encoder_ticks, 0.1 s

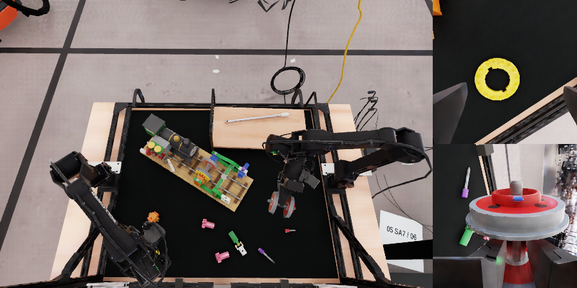R joints -7 75 50 -48 -61 -162, -120 -198 204, -85 25 -46, -45 10 89, 16. L joints -51 106 77 -58 -4 -104, -267 231 92, 0 -10 -100, -60 -79 8, 79. Camera -297 6 1043, 41 1 -91, 1 -100 -1
1966,2902,2618,1498,1351,204,16,1466,3253,2928,1388,2004,866,79

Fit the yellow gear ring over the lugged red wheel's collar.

1966,2902,2618,1498,1351,204,0,1457,3262,2933,1379,2021,851,80
